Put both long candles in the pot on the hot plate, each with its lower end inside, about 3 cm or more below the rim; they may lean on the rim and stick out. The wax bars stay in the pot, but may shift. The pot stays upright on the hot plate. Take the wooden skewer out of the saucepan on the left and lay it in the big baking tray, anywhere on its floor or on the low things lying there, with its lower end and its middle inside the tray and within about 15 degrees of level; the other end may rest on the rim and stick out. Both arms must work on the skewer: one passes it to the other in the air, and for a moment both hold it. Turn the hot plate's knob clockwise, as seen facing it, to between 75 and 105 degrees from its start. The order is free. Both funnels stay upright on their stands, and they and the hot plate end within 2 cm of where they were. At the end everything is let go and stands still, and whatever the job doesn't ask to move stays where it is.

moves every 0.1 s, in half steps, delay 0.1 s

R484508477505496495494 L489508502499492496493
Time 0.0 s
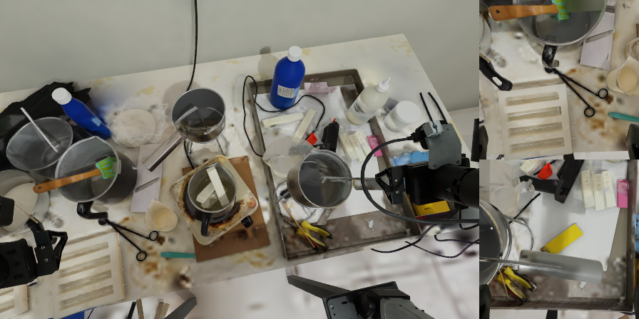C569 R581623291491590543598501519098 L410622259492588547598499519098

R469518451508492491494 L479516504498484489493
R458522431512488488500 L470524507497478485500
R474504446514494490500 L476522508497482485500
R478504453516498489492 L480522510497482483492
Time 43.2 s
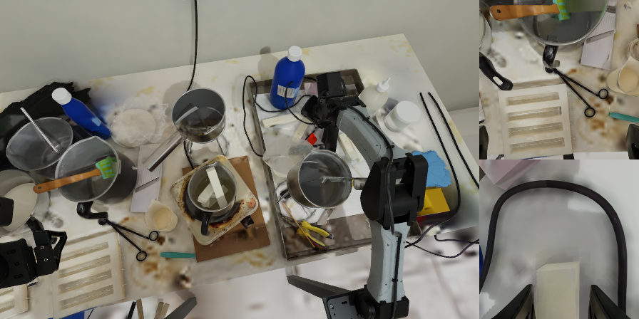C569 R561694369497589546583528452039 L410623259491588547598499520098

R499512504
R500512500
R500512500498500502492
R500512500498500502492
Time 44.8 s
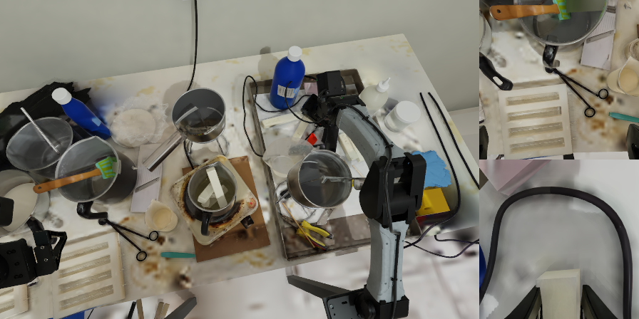C569 R561694370497589545583528451028 L410623259491588547598499520098

R506420489
R500422500510500502490
R497422504512500502490
R497420506512500502490
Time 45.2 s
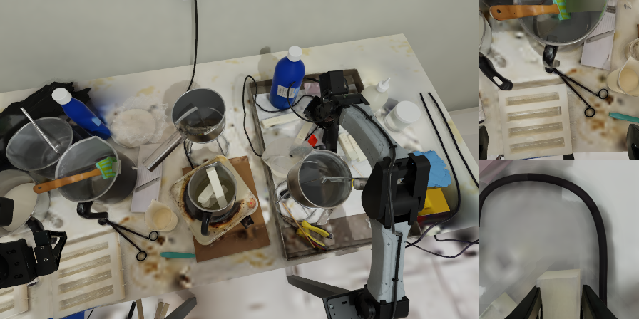C569 R563694367497591541583525450028 L410623259491588547598499520098

R495420507514500503490
R497426507514500503490
R496440509512500502490
R496466509508500501490
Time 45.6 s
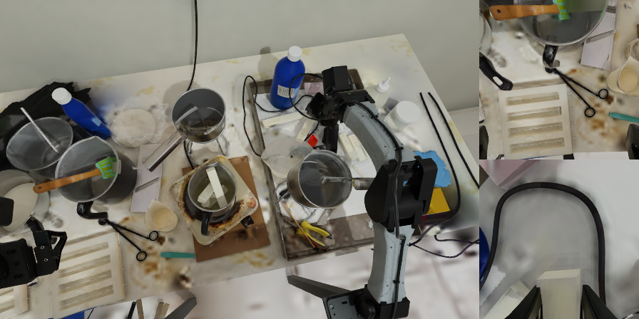C569 R563686367497590543583527450028 L410623259491588547598499520098

R497496506
R498514502
R498516500
R500514500
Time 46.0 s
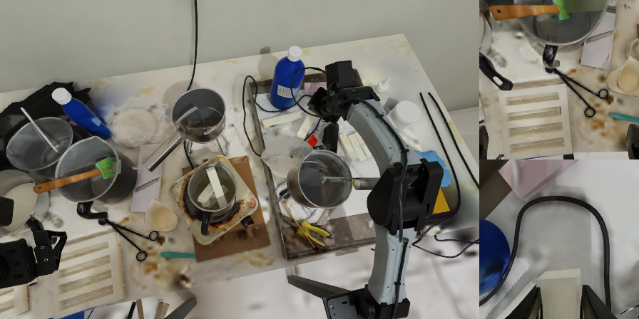C569 R563682368496589546582529451028 L410623259491588547598499520098

R500514500
R500514500
R500514500
R500514500
R500514500
R500514500
R500512500
R500512500
R500506500
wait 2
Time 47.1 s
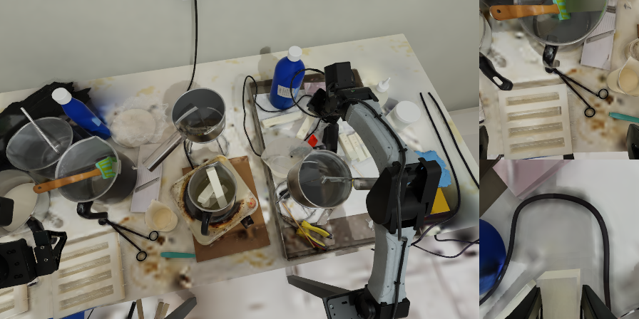C569 R563683368496589545582528451028 L410623259491588547598499520098

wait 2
R499456508509500496490
R495412513518500493490
R496368522526502491490
R493328527534502490490
R494348519530502491490
R493344507530502490490
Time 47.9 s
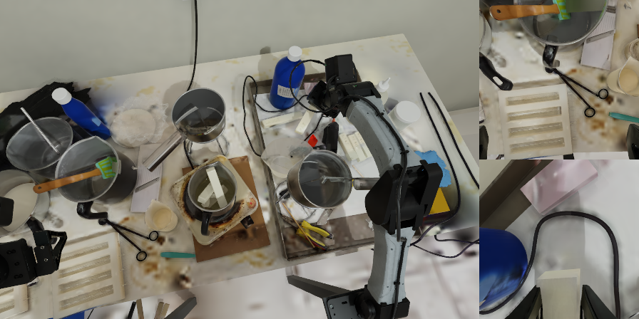C569 R561674371498585552583531453028 L410623259491588547598499520098

R491344496529500485490
R476344485530498481490
R464338475535494478490
R449346456533492474490
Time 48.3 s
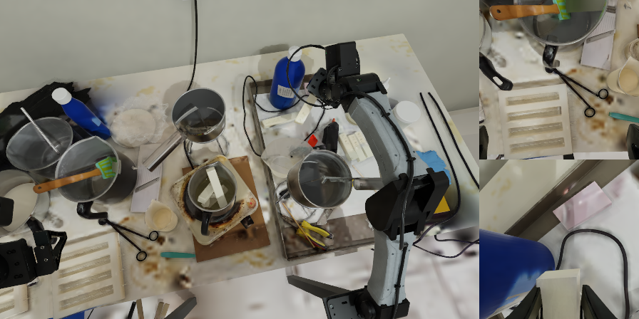C569 R558660372502579561585531457028 L410623259491588547598499520098

R444360442534490472490
R444390439530492471490
R450414440526492470490
R457424447526494472490
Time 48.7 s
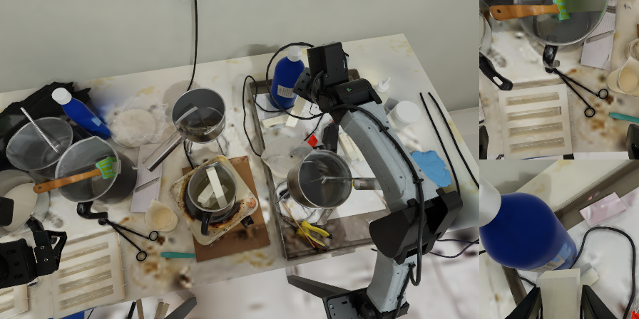C569 R545646363504572569591525468028 L410623259491588547598499520098

R461426448526494472490
R459422445527494475490
R456416443529494475490
R477420461526498482490
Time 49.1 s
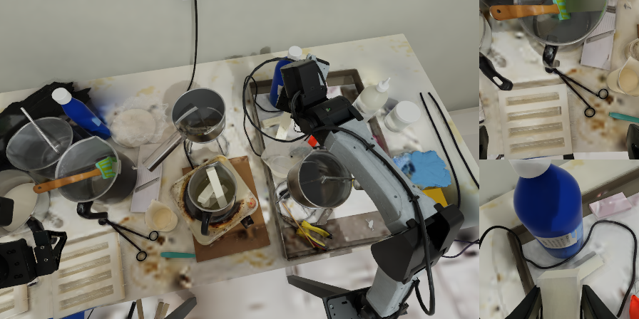C569 R535644353508567573596515476028 L410623259491588547598499520098

R477422461525500484490
R476426457524500482490
R468430445525498478490
R474434456521498484490
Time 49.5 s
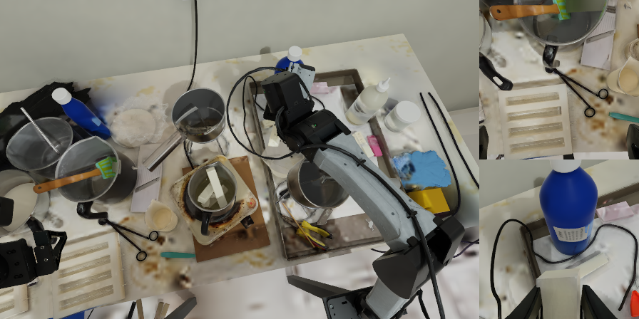C569 R527640347510562578598508481028 L410623259491588547598499520098

R472430454525500486490
R476428455527502487490
R470428443527502485490
R478430455524502490490
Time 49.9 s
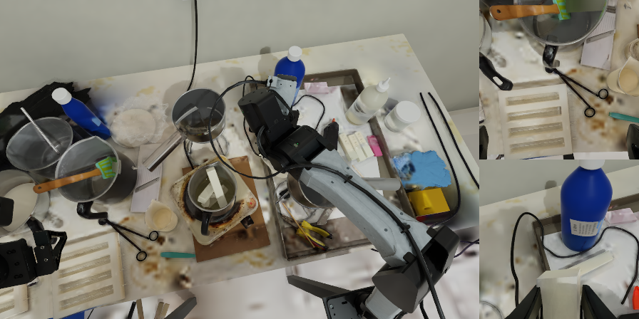C569 R519638339511556582599501486028 L410623259491588547598499520098

R474430454526502493490
R478430453528506491490
R472430446530506490490
R480434455526504493490
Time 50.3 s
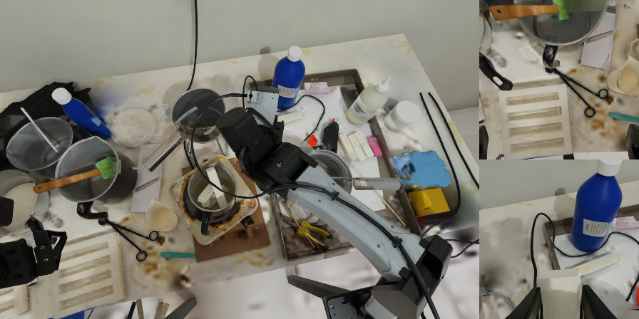C569 R510635332511549586599497490028 L410623259491588547598499520098

R478434453525506495490
R478432453527508495490
R472430446531508496490
R478436457527508499490
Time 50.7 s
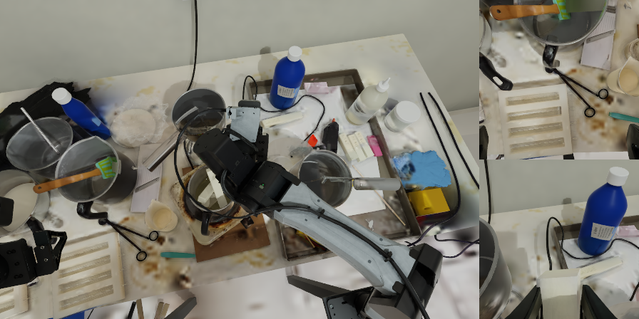C569 R502632325510542590599493492028 L410623259491588547598499520098

R474440456527508499490
R477446459527510497490
R475448461527510495490
R473456462523508496490
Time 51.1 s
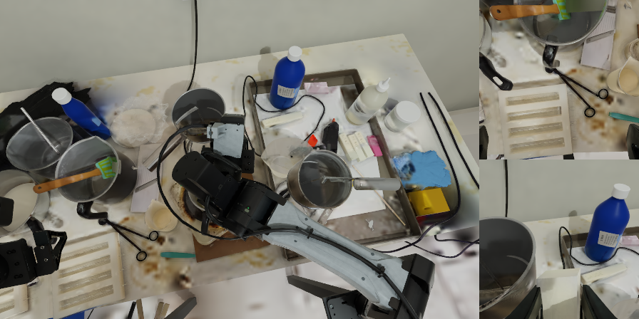C569 R495627317510533594599493492028 L410623259491588547598499520098

R479472470519508496490
R492480478517510497490
R499482482516510499490
R505486487513508498490
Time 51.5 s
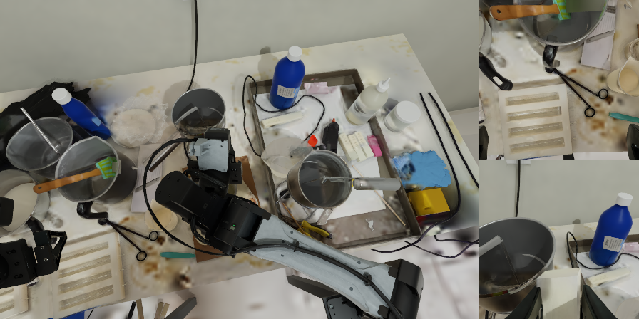C569 R489626312509526596599493492028 L410623259491588547598499520098

R509496487509508498490
R510498490507508497490
R512500490507508497490
R512504490507506497490
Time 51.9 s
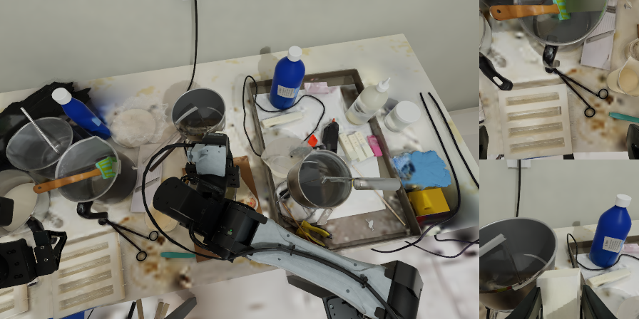C569 R489627311510524597599492492028 L410623259491588547598499520098

R510506490506506499490
R510500490506506499490
R510488492508506501490
R511484494508506501490
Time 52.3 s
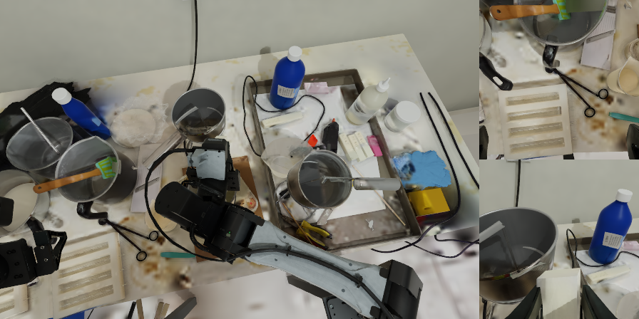C569 R489631310510524596599491492028 L410623259491588547598499520098

R513482494506508501490
R513480494506508501490
R513478494506508501490
R511478494506506501490
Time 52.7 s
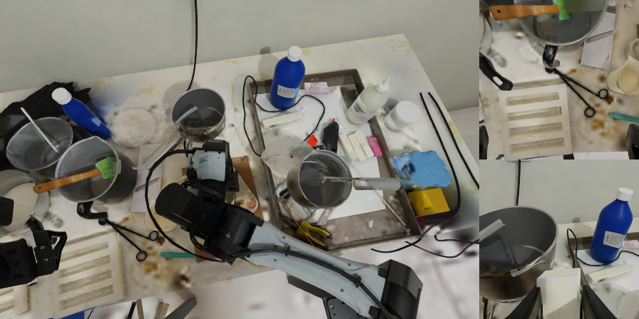C569 R489632310510524597599491491028 L410623259491588547598499520098

R511478496506506501490
R507482497
R507484497
R504486499
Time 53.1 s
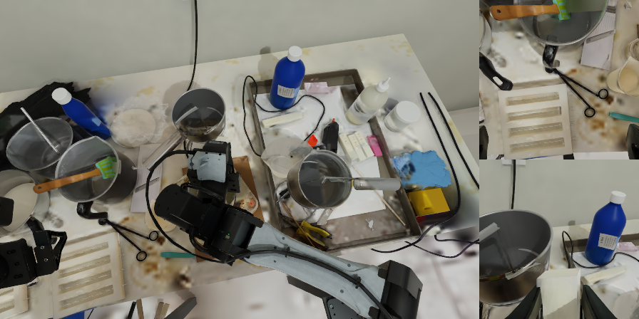C569 R490631310513522597599491489028 L410623259491588547598499520098

R502488498
R500488498
R500490500
R500492498
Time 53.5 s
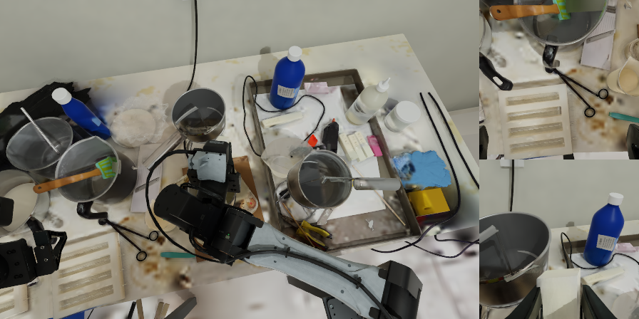C569 R490630310514521597599491488028 L410623259491588547598499520098

R502494500
R502496498
R502496500
hold
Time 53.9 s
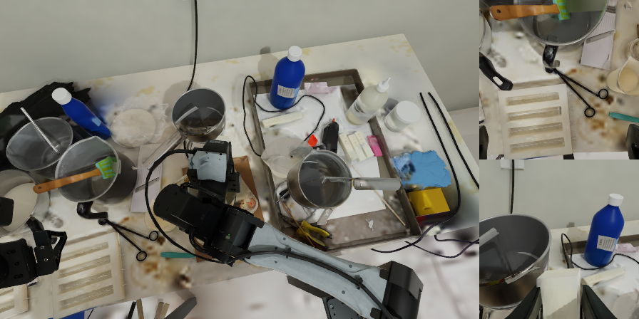C569 R490629309513521597599492488028 L410623259491588547598499520098

hold
R500504500
R498504500
R498504500
R500504500
R500504500
hold
R498510500
R498516498
R499518496
R499522494
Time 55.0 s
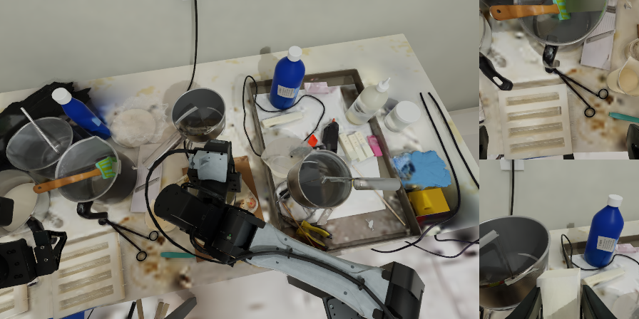C569 R490629309513521597599492488028 L410623259491588547598499520098

R497522493
R499520494
R499520494
R499520494
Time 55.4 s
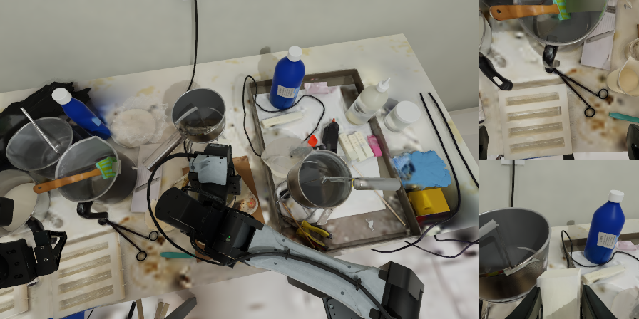C569 R490632309513522597599491489028 L410623259491588547598499520098

R499518494
R499518494
R501520494
R501518494
